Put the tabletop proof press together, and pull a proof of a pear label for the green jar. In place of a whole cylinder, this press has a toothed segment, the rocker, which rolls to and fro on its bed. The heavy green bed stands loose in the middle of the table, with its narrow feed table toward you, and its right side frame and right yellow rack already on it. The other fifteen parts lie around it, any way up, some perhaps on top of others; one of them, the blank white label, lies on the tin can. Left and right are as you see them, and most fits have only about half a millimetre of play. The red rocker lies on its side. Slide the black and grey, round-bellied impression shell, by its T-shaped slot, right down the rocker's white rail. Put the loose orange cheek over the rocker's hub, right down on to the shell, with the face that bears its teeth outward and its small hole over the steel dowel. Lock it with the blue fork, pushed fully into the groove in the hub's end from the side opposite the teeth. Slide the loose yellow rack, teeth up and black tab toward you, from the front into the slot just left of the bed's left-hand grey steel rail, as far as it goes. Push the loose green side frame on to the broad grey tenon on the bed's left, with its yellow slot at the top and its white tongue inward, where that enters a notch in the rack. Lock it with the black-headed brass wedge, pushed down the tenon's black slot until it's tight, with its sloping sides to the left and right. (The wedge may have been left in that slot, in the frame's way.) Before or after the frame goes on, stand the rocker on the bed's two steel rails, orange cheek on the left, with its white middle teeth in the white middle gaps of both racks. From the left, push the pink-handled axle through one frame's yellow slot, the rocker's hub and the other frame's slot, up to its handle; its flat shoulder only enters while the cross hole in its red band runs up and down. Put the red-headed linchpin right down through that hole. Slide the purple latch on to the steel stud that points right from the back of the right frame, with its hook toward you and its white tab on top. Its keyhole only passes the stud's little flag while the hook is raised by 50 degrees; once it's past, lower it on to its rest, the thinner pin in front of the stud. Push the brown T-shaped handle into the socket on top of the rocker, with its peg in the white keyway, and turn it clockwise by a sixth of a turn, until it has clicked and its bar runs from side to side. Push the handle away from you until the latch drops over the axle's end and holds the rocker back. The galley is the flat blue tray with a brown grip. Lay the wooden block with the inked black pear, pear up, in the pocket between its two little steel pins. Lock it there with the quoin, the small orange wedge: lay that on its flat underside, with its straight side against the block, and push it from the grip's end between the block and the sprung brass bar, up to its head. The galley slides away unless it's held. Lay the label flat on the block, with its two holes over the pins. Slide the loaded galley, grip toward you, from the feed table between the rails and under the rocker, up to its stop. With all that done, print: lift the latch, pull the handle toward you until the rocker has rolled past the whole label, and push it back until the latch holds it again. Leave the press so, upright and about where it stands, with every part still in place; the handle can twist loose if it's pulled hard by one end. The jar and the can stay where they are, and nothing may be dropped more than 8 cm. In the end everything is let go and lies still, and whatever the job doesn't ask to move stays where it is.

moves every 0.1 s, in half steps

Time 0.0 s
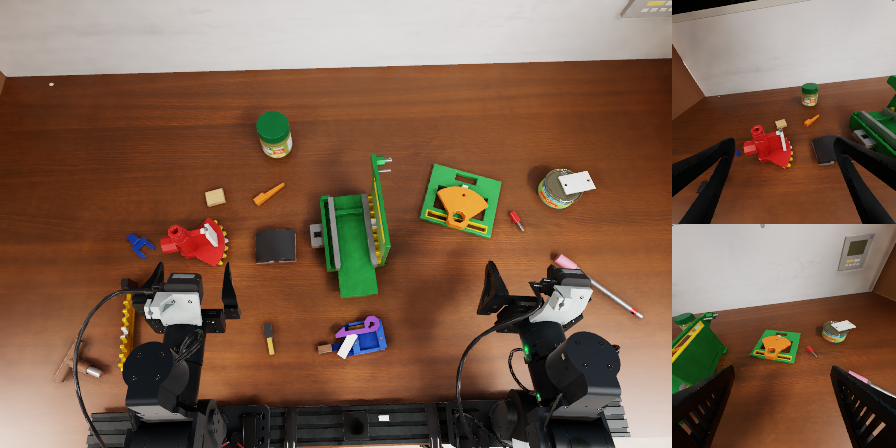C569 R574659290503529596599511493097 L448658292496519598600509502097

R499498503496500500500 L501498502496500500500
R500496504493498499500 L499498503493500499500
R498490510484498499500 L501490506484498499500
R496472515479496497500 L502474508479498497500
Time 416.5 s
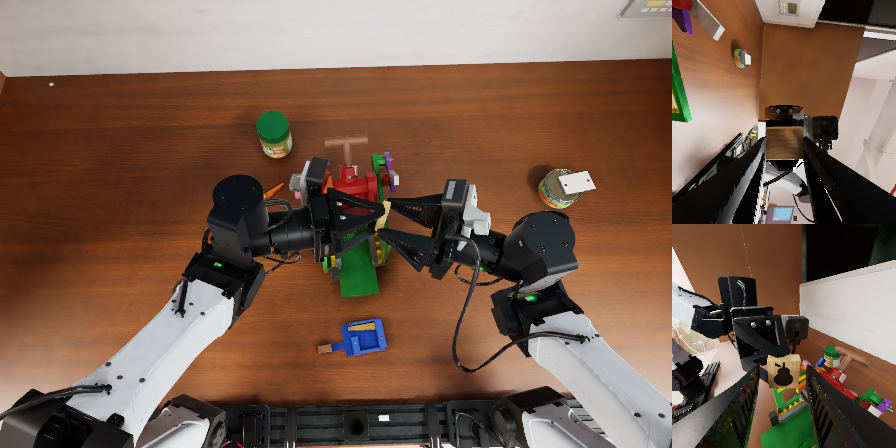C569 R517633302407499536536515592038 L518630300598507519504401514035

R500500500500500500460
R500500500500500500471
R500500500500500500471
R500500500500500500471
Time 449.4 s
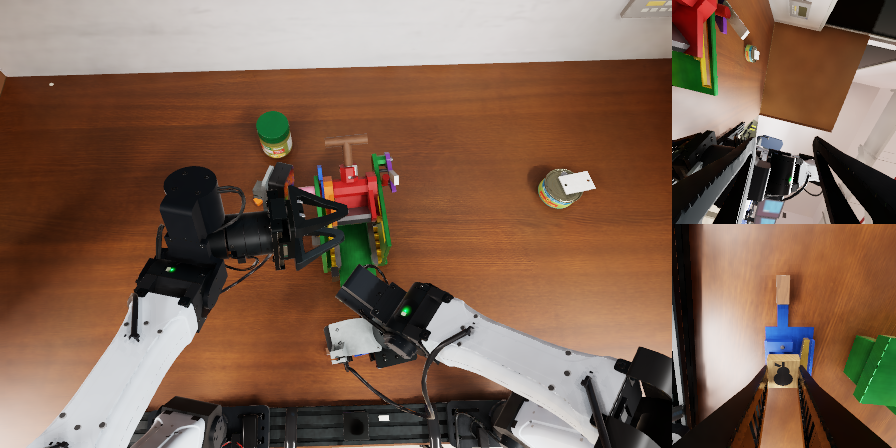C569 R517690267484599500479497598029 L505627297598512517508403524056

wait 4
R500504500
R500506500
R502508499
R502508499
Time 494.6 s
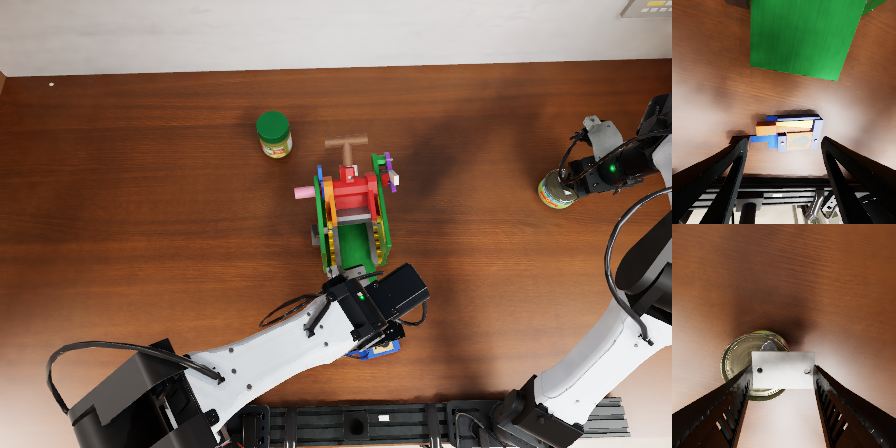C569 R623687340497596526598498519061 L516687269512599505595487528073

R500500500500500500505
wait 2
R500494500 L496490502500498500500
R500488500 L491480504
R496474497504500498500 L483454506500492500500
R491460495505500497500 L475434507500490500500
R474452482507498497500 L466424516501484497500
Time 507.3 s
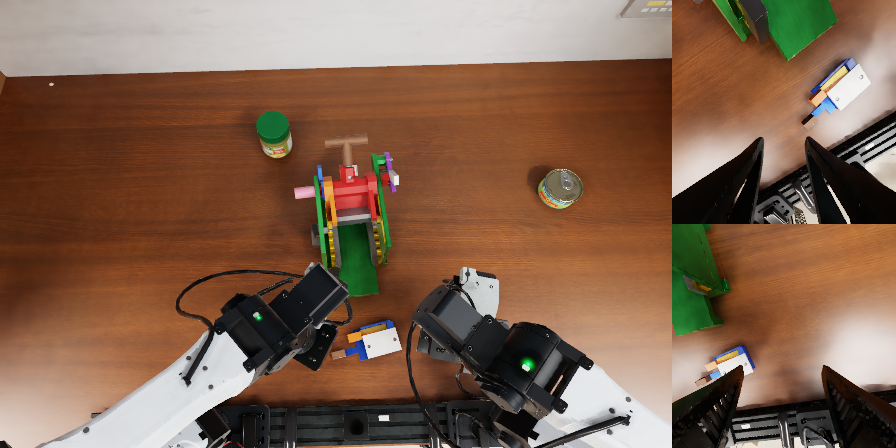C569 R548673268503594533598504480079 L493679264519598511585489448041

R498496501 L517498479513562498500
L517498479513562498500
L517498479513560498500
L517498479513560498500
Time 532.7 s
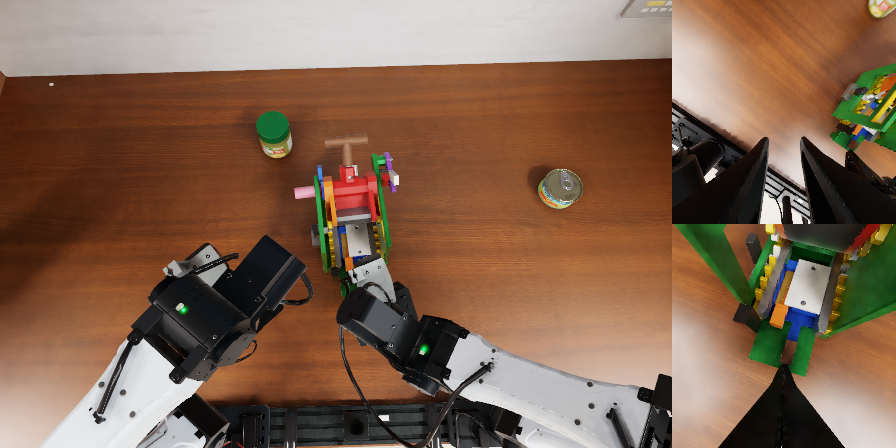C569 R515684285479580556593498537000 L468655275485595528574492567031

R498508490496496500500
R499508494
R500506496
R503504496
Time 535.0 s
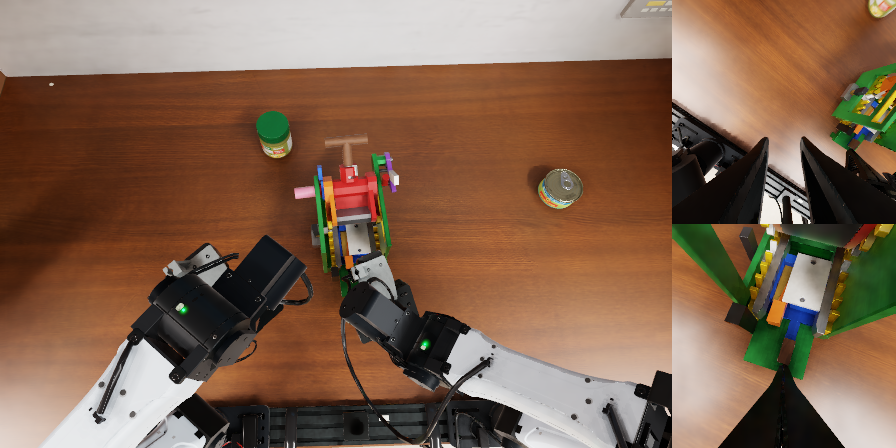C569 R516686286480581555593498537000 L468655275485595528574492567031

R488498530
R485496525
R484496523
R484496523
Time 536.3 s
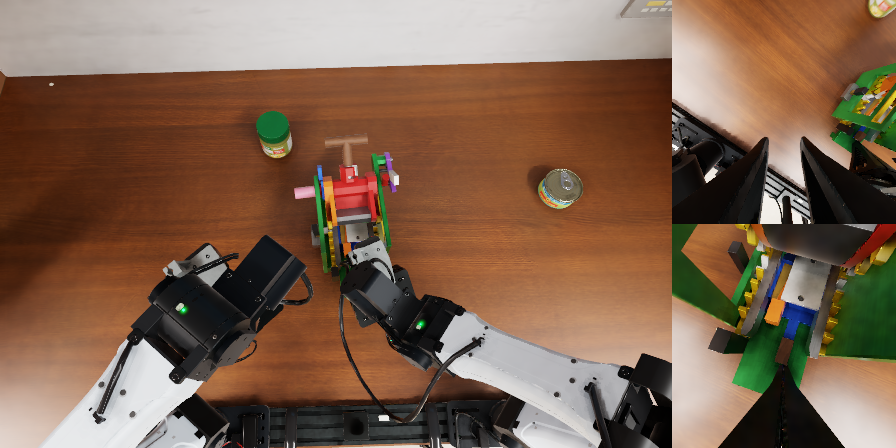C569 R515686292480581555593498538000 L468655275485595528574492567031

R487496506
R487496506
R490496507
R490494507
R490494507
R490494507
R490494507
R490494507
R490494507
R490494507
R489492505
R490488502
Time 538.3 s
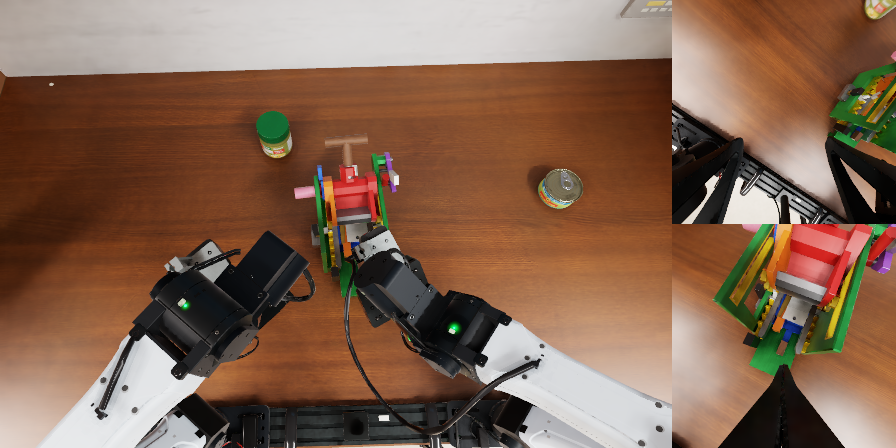C569 R517668291475579556589496546000 L469654277485595528575492566085

R510412513515476499500 L526494541503514505508
R511406515516474501500 L532490553505516506500
R506430508512480501500 L522494538503514505500
R504438509513476500500 L527492547503516507500
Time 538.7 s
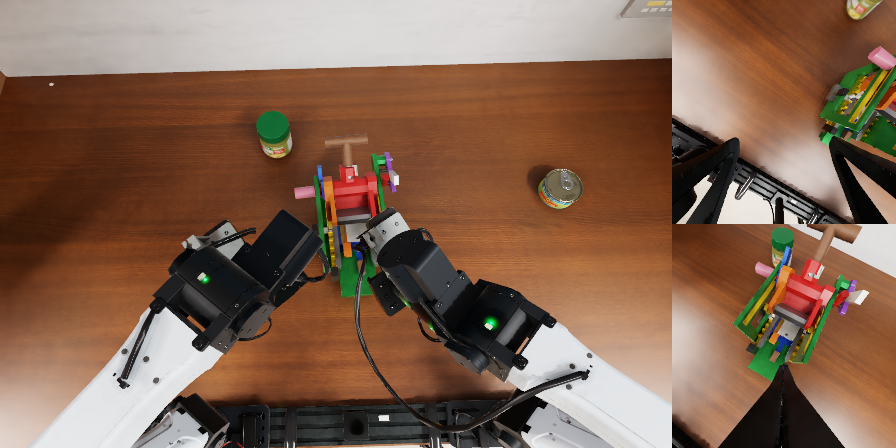C569 R519656295469575559584492553000 L474652283486594530578492562089

R509442509513474498500 L535488561506520508500
R512432512515472499500 L541486573508522507500
R511436515519468502533 L541488573507524510500
R510450513521466501533 L542486575507526510500
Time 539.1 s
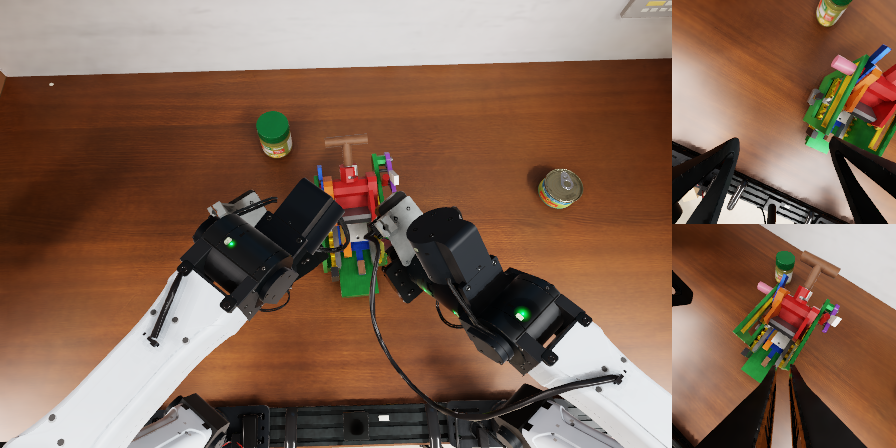C569 R522648299464571561578488561023 L481649293488593534584491553089

R510462511518466500518 L540486574507524510500
R507472510520464500500 L540488576507524510500
R508482512521462501500 L541488578508524512500
R506488508520462500500 L540488576508524512500
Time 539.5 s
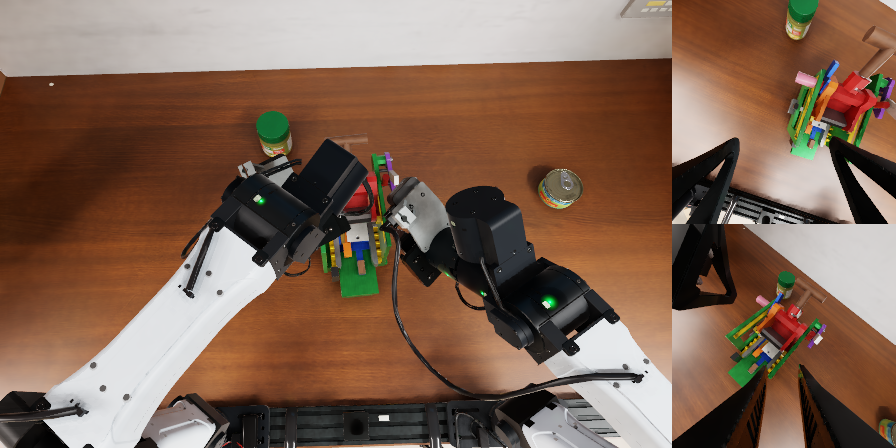C569 R525642305455563563570481569032 L489646304490592539590491543089

R508504503517460499500 L540490576508524512500
R507512501516458497500 L543488577507526510500
R506514499516460497500 L540490576507524510500
R504516498514458498500 L543492577505524511500
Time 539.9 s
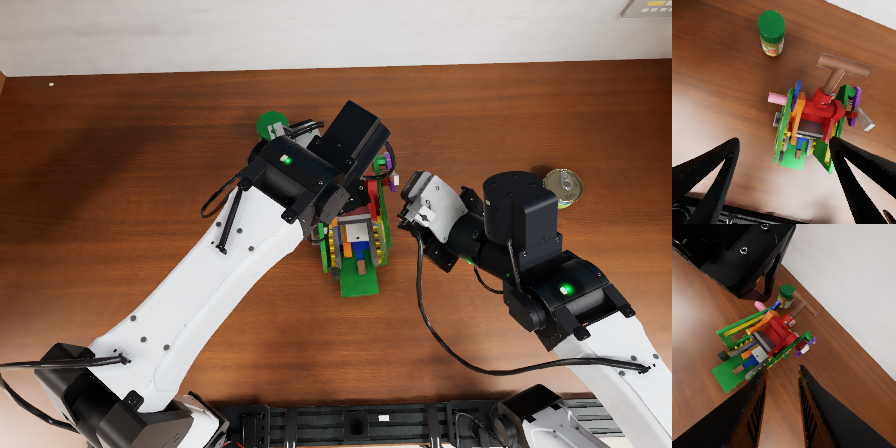C569 R528641309446557562558472577032 L496643316493590544594491532089

R504518500514458498500 L544492579505526511500
R503520501513460498500 L542494575505524511500
R503518501515456499500 L539502572503524512500
R504516505518454500500 L540508574503524512500
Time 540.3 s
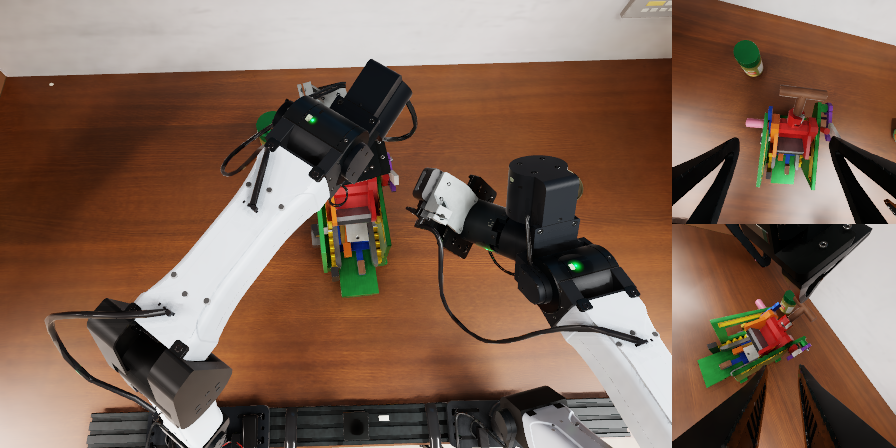C569 R531642313437553557545465582032 L504640328496587549597492522089

R503510501516460501500 L533514560502522510500
R499502503521456501500 L524526551501518511500
R502494510526452503500 L523530549500516509500
R509494520530448503500 L518534542499512507500
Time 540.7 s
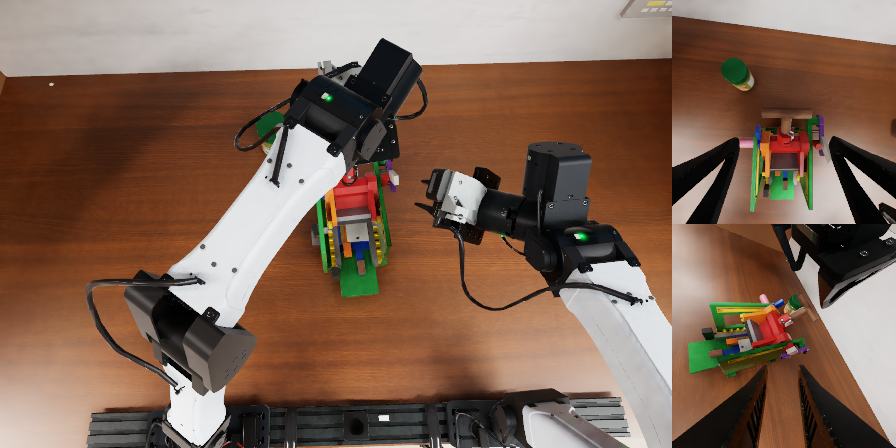C569 R534645318428549549530458586032 L507641336497586551599495514089

R509496520533446504500 L512538534498508505500
R508502516535444503500 L508530521497506504500
R508506516536444505500 L507522514
R499498507531458505500 L509518509
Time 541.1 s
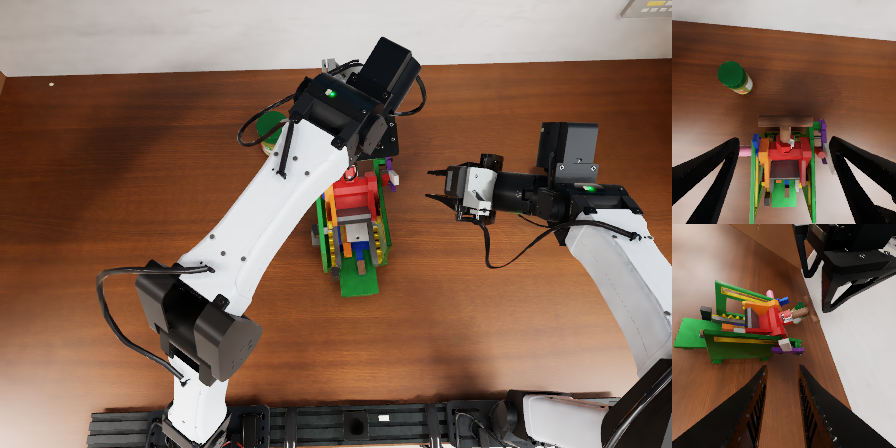C569 R538649323418544536510449585032 L507643338497586550599497512089

R494498507532462507500 L509518509
R490498507528466507500 L509518509
R494502510520472506500 L509518509
R489504505516478506500 L507516506
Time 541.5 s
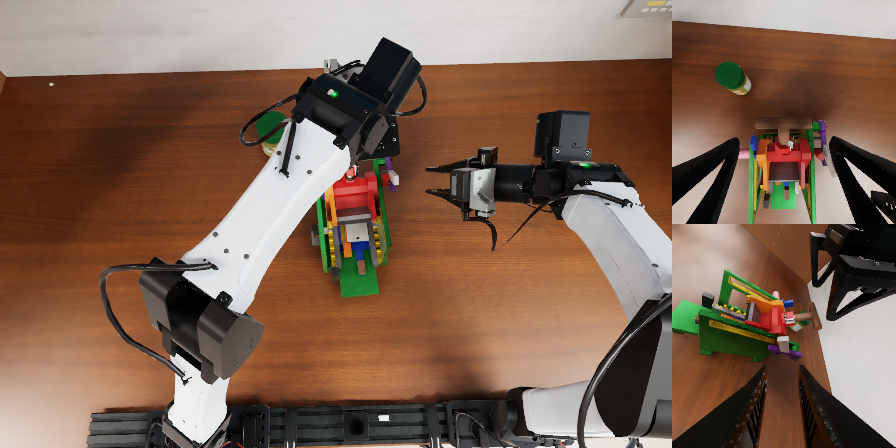C569 R538651326413540528498440580032 L508645339497586550599497511089

R484500503514482507500 L504510505
R483500501510486506500
R482500500507488506500
R480498500504492505500
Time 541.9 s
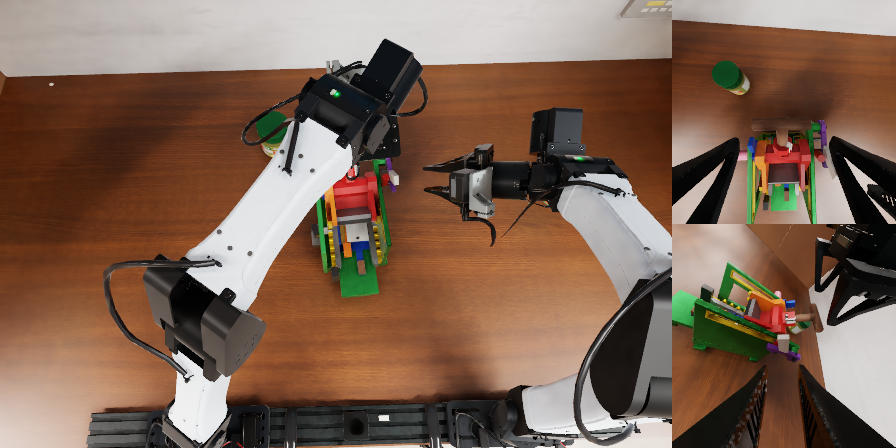C569 R537652327411538526495436576032 L509646339497587550599497511089

R478496500503494505500
R474498497500494504500
R476500491495496504500
R482502491492496506500
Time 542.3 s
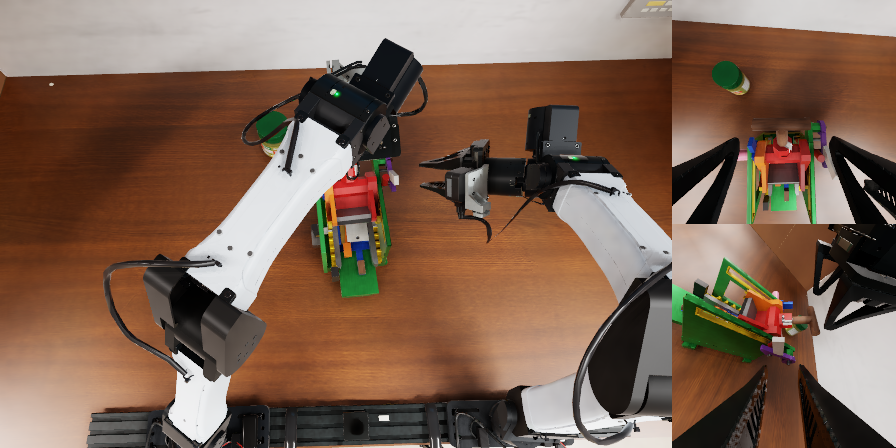C569 R536651329411537526493432573032 L509645339497587550599497511089

R486504489489498505500
R486504489491498504500
R488502488491498504500
R488502488491498504500
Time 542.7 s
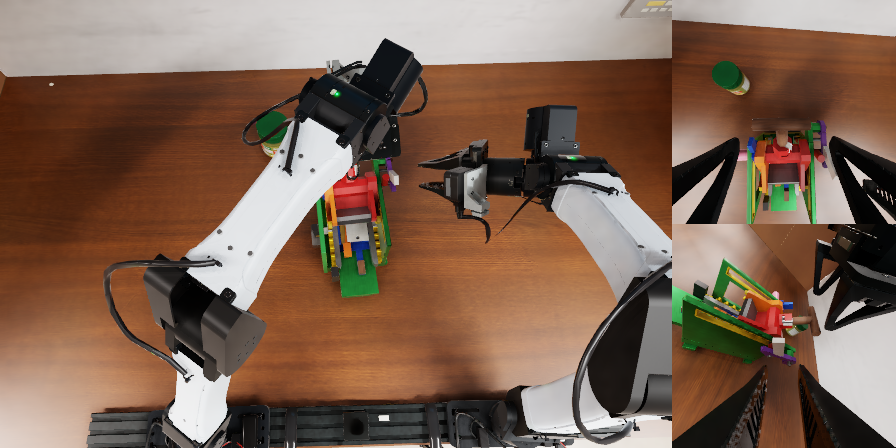C569 R535652329411537526493433574032 L509646339497587550599497511089

R489502490493498503500
R491502491495498503500
R496502491
R499504494
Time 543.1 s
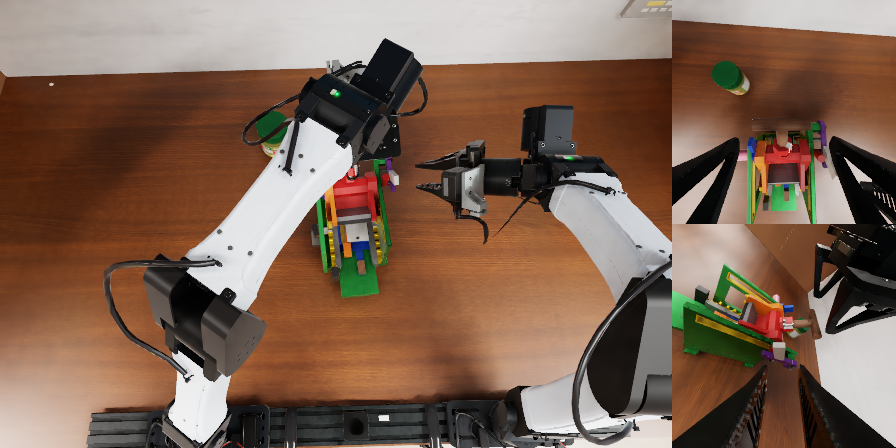C569 R534651328410537525494434575032 L509646339497587550599497511089

R499504494
R500504496
R500504496
hold
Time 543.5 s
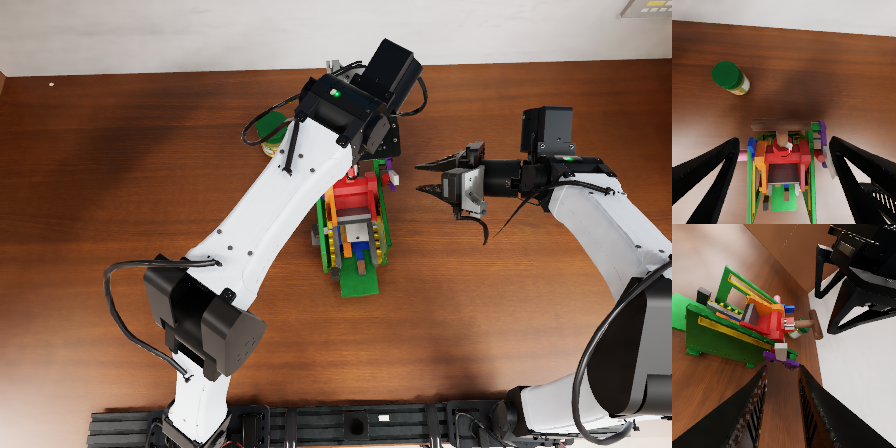C569 R534652328410537524494435575032 L509646339497587550599497511089

hold
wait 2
R492502502 L497508504
R483506501 L497514508
R476508505501500502500 L494526510
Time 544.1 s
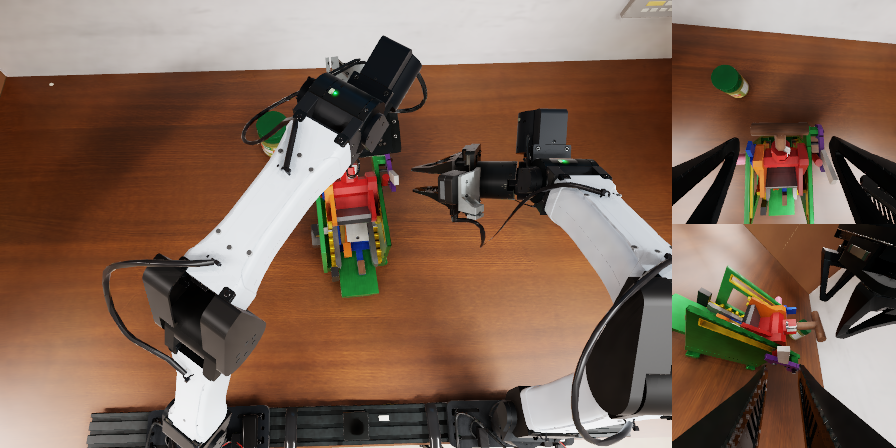C569 R532653327410536523493434575032 L509645341498585552599495511089

R476508505 L491536509495500503500
R480508505 L490544502491500504500
R483508506 L492548497489502505500
R486508509 L494546496492502506500
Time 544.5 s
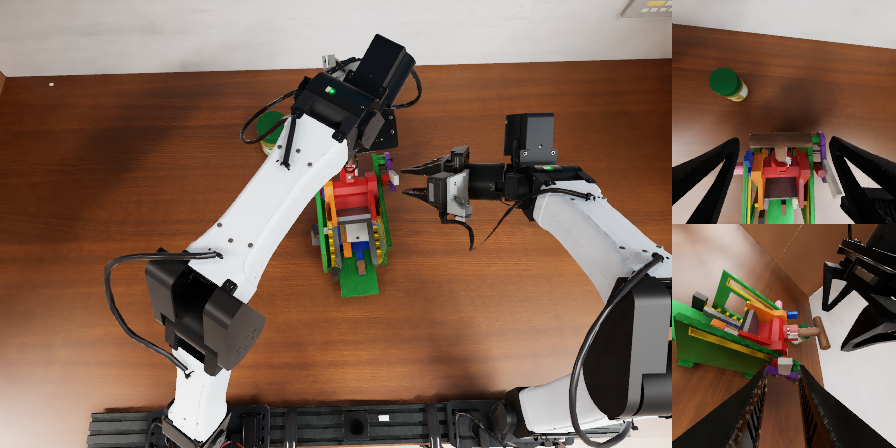C569 R528654327409535522494434575032 L508647344499585553599494512089

R487508510 L496542495492502506500
R494510510496504497500 L494538492492502506500
R494512512496504497500 L493538494492502506500
R491512513498504496500 L491540495492502506500
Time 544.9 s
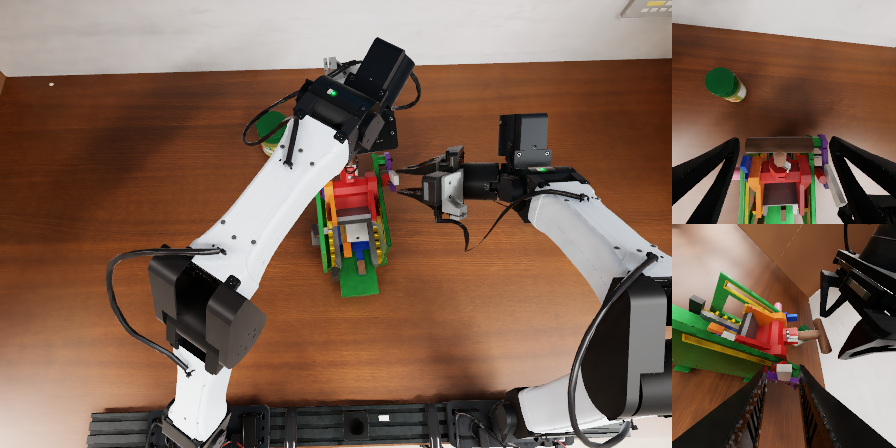C569 R526654327409534522494435576032 L509649345499585553599494512089

R493512512500504496500 L492536493492502506500
R498512510498506496500 L493534490491502504500
R502512510498506496500 L495530489491502504500
R502510510500504496500 L494528487491502504500
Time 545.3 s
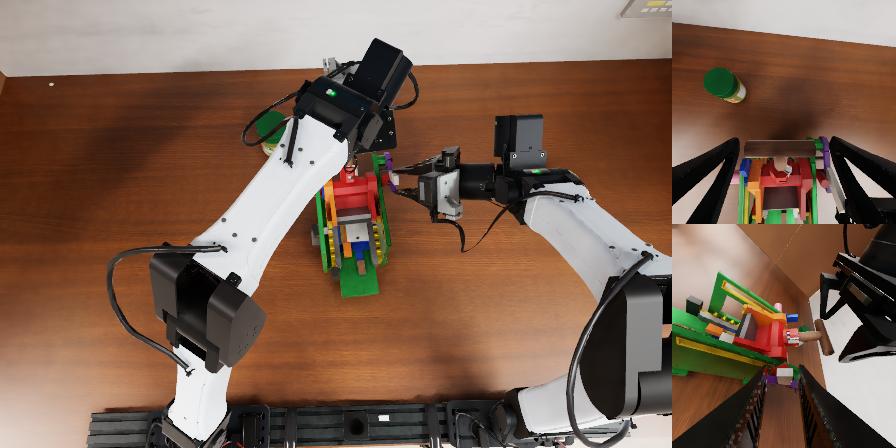C569 R525655327409534522494435576032 L508650345499585553599494512089

R503508512500504496500 L494528487492502506500
R503506512502504495500 L494526487492502506500
R502504510 L496520491494502505500
R502502508 L498512492
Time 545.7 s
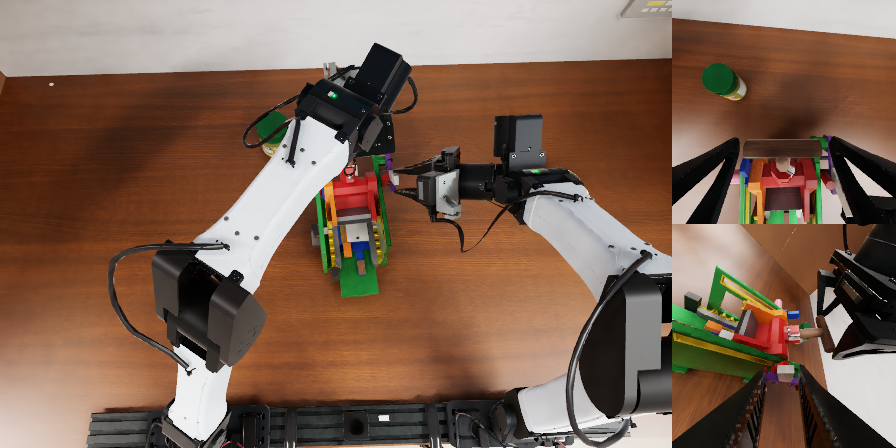C569 R525656328410536523494436576032 L508652345498586551599496511089

R501500506 L499508494
R500498504 L500506496
R499496503 L500502496
R499494503
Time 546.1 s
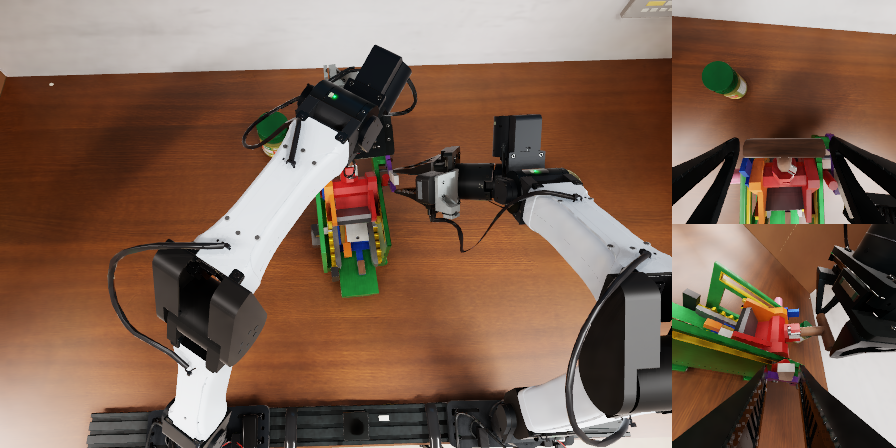C569 R526656328410537524494436576032 L507653344497587550599497511089

R499494503
R499494503
R499496503
R499494503
R501494502
R501496502
hold
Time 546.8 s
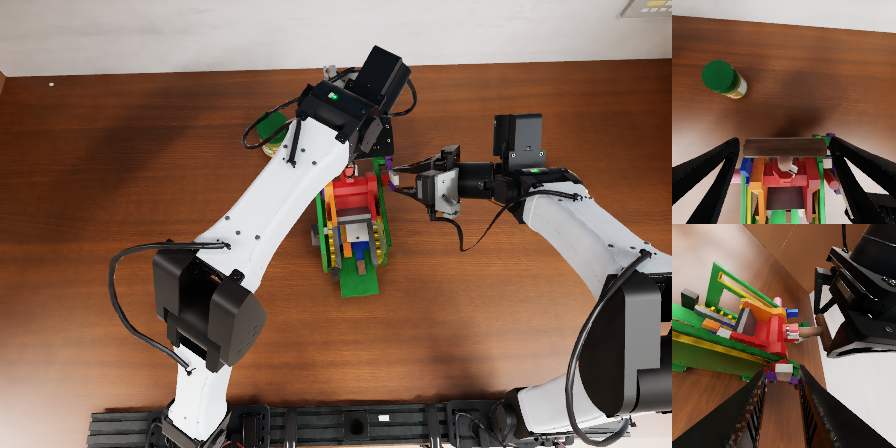C569 R525656329410536524494435576032 L507653344497587549599497511089

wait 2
R500500500500500500495 L498500501500500500495
R500500500500500500495 L498500501500500500495
R500500500500500500494 L500500500502500499494
R500500500500500500494 L500500500502500499494
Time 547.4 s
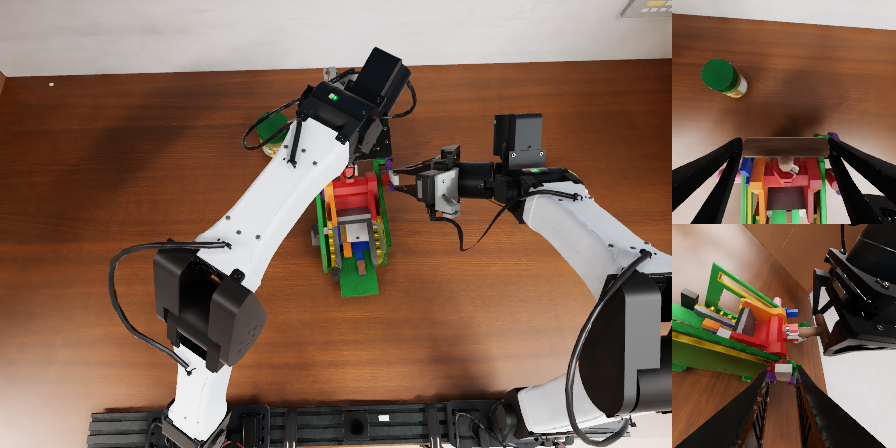C569 R525656329410536524494435576025 L507655343496587548599498511082

R500500500500500500494 L501496502502500499494
R500500500500500500494 L503486505503500496494
R500500500500500500494 L503486505503500496494
R500500500500500500494 L504486505505500496494
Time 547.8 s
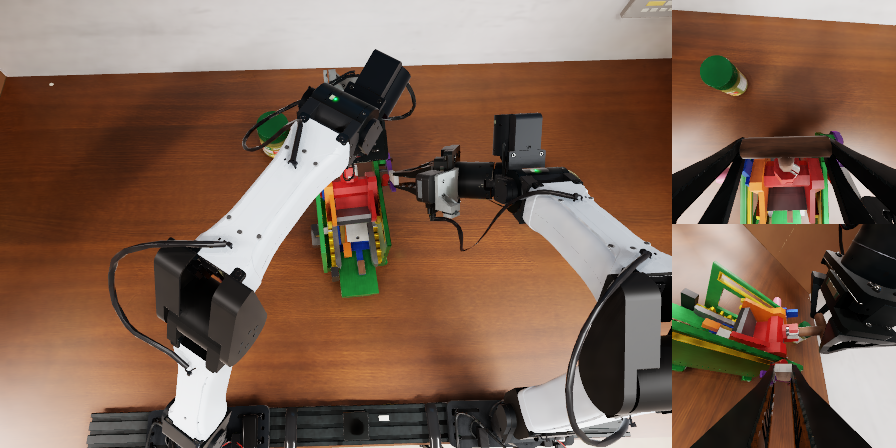C569 R525656329410536524494435576016 L507655343496588548599498511073

R500500500500500500494 L503486505505500497494
R500500500500500500494 L503488505504500498494
R500500500500500500495 L502488504504500498495
R500500500500500500495 L502488504504500498495
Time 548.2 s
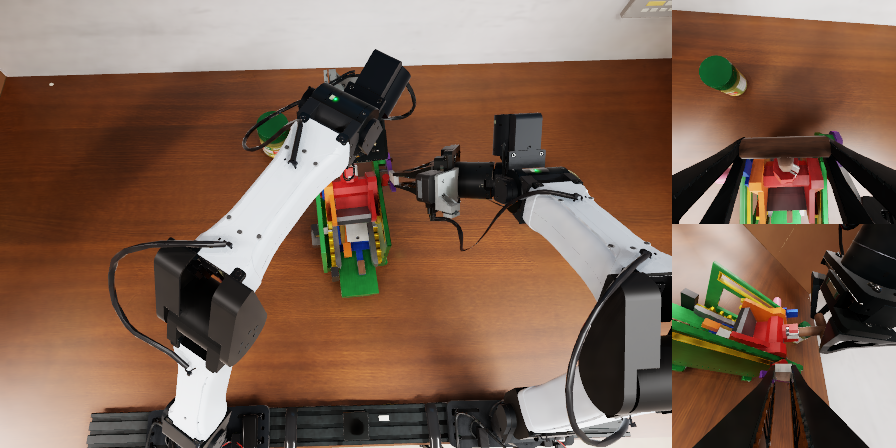C569 R525656329410536524494435576015 L507655343496588548599498511072

R500500500500500500507 L502488504504500498507
L502488504
L502488504
L502488504
L502488504
L502488504
L502490504
L502490504
L502490504
L501492502
L501492502
L501492502
L499492503
L499492503
L501492502
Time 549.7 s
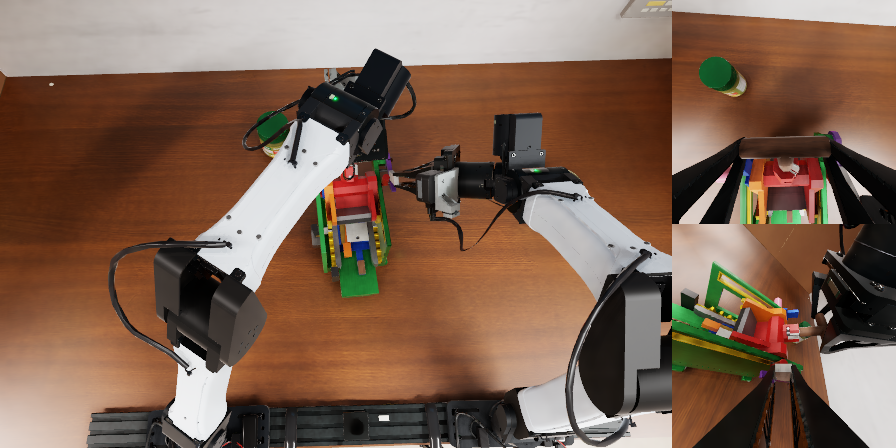C569 R525656329410536524494435576015 L507655343497588548599498510072

L501492502
L499492503
L499494503
L499494503
L499494503
L499494503
L499494503
L499494503
L499494503
L499496503
L499496503
L499496503
L499496503
R501496502494500501500 L500498504
R499494503487500500500 L498500505
R499490507479500499500 L499502507500500500500
R500488509477500498500 L500504509
